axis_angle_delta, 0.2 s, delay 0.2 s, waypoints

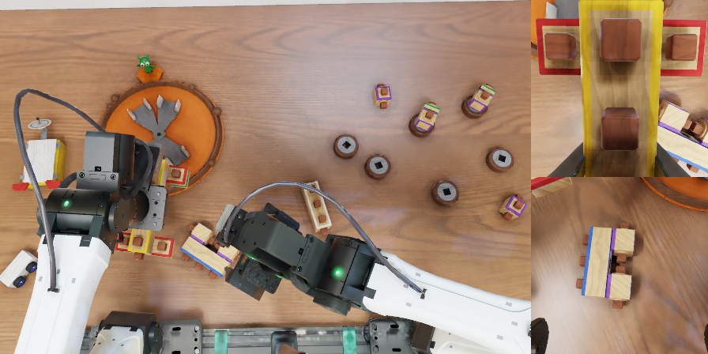R 151 69 160, 29 54 -79, 88 -47 0, 89. L 226 229 171, 32 -6 -94, -15 -99 1, 31. Camera 23 33 887, 32 0 -95, -1 -100 0

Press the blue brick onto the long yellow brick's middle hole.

right position: -2.2 2.4 -9.6; rotation: -0.81 0.38 -0.45 10.1; gripper: 8.5
left position: 0.1 4.4 4.2; rotation: 0.03 -0.54 0.84 10.1; gripper: 0.0
